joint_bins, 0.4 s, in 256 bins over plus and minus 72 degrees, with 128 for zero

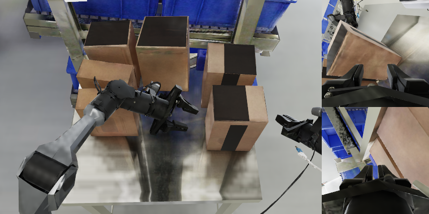R joints -36 94 -42 86 56 -97, 367 -340 104, 76 48 -44, -25 84 49, 9. L joints -25 115 -90 -66 63 -25, 345 -55 152, -7 -86 -51, -50 47 -73, 46. Camera -33 -7 881, 50 4 -87, 1 -100 -3

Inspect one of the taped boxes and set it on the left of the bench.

128 128 128 128 128 129 33 128 128 129 127 127 128 150
